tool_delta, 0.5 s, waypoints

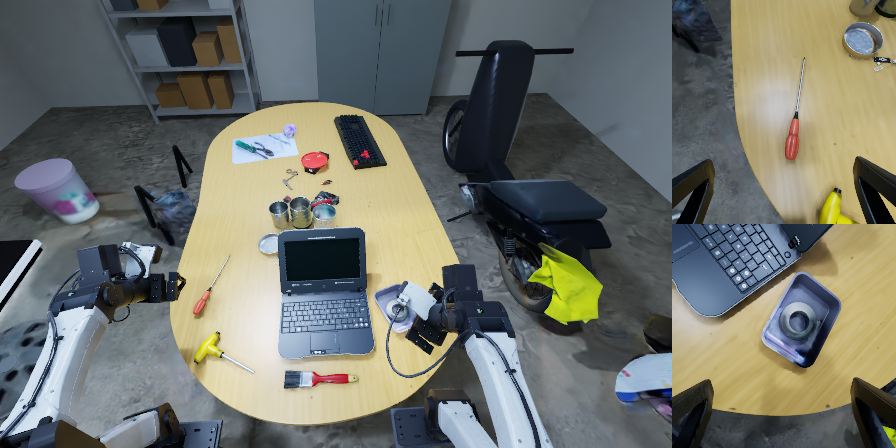R 198 699 321, -24 88 42, 54 -24 81, 98. L -443 669 402, 3 76 65, 100 -2 -3, 97. Camera 873, 0 75 67, 100 0 0

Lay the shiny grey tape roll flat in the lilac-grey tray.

R494497490492500511501 L500500500500500500501
